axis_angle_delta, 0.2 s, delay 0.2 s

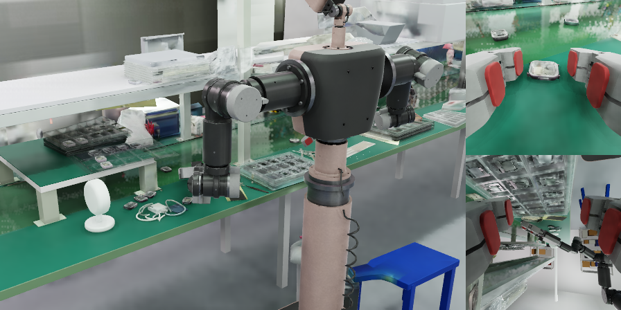R 380 -291 119, 16 79 -59, -98 20 -1, 105. L 615 136 23, 81 -42 -41, -46 -89 1, 73. Base. Camera -1151 1213 860, 76 -55 -34, -58 -81 0

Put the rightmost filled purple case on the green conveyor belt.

right position: 0.0 0.0 0.0; rotation: 0.86 -0.06 0.50 0.1; gripper: 10.5
left position: 0.2 0.1 0.1; rotation: 0.89 -0.31 0.34 0.2; gripper: 7.2
